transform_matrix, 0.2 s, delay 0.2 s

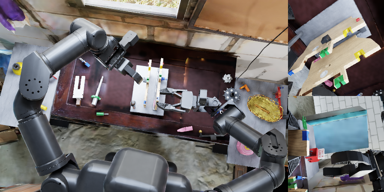R 368 -37 243, -3 100 0, 99 3 -14, 44. L 433 82 254, -19 -45 -87, -45 -75 48, 94. Camera 148 -8 1376, 19 3 -98, 16 -99 0
right matrix: 0.144 0.989 -0.032 0.368 0.008 0.031 0.999 -0.037 0.990 -0.144 -0.004 0.243; gripper: 0.044
left matrix: 0.875 -0.445 -0.190 0.433 -0.481 -0.753 -0.449 0.082 0.057 0.485 -0.873 0.254; gripper: 0.094

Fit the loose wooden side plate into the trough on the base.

right matrix: 0.136 0.990 -0.034 0.370 0.003 0.034 0.999 -0.037 0.991 -0.136 0.002 0.241; gripper: 0.000
left matrix: 0.875 -0.446 -0.188 0.434 -0.480 -0.753 -0.449 0.083 0.059 0.484 -0.873 0.254
